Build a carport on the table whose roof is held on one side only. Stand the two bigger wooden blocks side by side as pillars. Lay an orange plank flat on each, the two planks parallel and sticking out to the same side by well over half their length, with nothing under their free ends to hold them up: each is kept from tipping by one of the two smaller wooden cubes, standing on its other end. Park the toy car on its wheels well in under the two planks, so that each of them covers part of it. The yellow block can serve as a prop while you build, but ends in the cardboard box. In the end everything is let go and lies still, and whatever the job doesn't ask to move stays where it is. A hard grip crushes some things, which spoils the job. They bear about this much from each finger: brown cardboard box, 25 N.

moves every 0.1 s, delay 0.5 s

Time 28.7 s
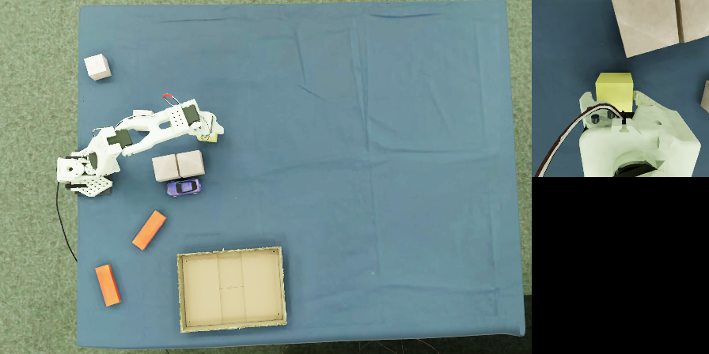C585 R473772296500600500400500510043

R501490501501500499504
R502480501501500498500
R502479500
R501482499
R500490499
R501495501
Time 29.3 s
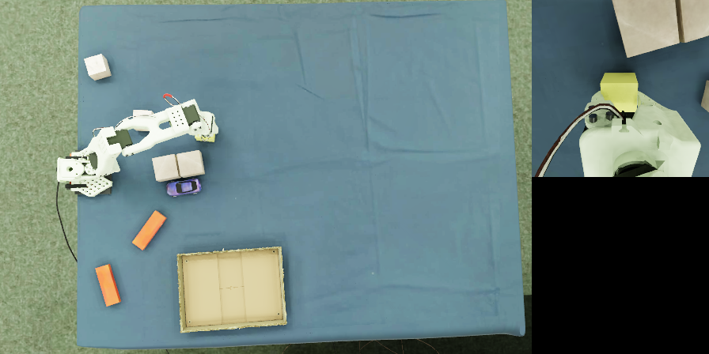C585 R473771296499600500400499510033

R501497501
R501497501
R501498500
R501498500
hold
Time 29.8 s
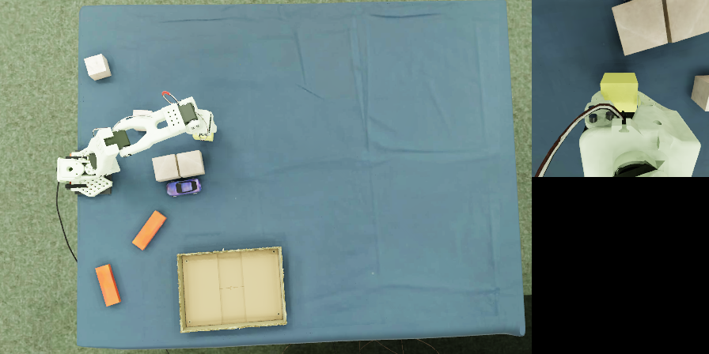C585 R473765295500600500401500510033

hold
hold
hold
R499489498501499498500
R499477495502498495500
R495476477501497496500
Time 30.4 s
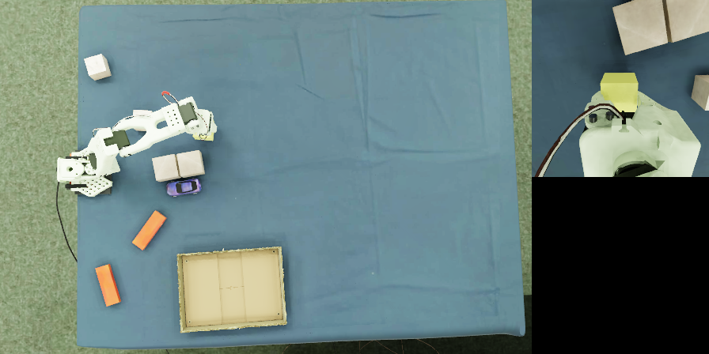C585 R473765295501600500401501510033

R491481461499495498500
R485492447497494502500
R482499442497492504500
R482509441498491507500
R483516444500490509500
R485527454501491506500
